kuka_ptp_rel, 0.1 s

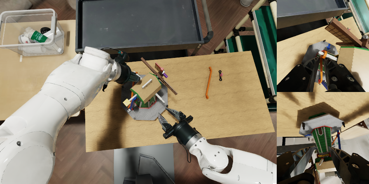R joints 3 -21 -51 -131 -97 20 26, 384 -95 165, 73 52 -45, -48 85 21, 39. L joints -27 -81 69 -70 -152 34 -22, 538 35 190, 13 -47 -87, -44 -82 38, 7. Camera 308 22 861, 24 -1 -97, -4 -100 0

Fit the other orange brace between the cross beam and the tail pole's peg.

R: PTP_REL {A1 1.40, A2 1.89, A3 0.03, A4 -0.56, A5 2.27, A6 -2.65, A7 0.98}
R: GRIP(39.7)
L: GRIP(0.0)
